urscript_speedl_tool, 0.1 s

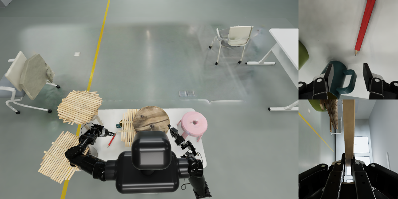R 181 1134 442, -54 -3 84, 4 -100 -1, 11. L -323 1328 439, 32 92 22, -93 26 25, 51. Camera 1431, 1 85 52, 100 -2 0

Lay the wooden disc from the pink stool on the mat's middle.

speedl(in_tool([0.088, -0.003, 0.088, 0.02, 0.32, -0.01]), a=5) # right
rq_move(255) # right
speedl(in_tool([0.027, 0.028, 0.059, -0.32, 0.12, 0.27]), a=5) # left
rq_move(106) # left
